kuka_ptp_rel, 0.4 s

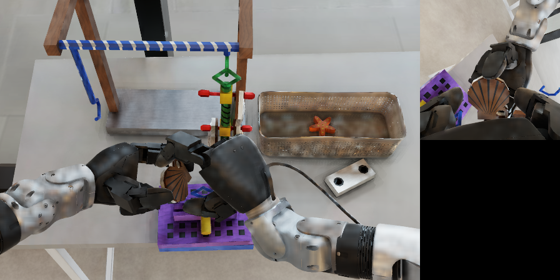R joints -59 -35 87 -7 10 11 -55, 287 76 154, 1 82 -57, 48 49 72, 60, tips -24 62 126, -23 132 118, -53 60 57. L joints -59 67 -87 3 -98 4 -11, 294 75 153, -25 -96 12, 88 -28 -39, 56, tips 5 50 129, 6 115 134, 42 40 58. Camera -3 -1 702, 55 5 -83, 6 -100 -2

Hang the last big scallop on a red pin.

R: PTP_REL {A1 -0.30, A2 -12.73, A3 -0.94, A4 -7.55, A5 1.44, A6 -4.82, A7 1.91}
R: GRIP(66.7)
R: SET_thumb({thumb_x -0.2, thumb_y -0.9, thumb_z 0.0})
L: GRIP(13.1)
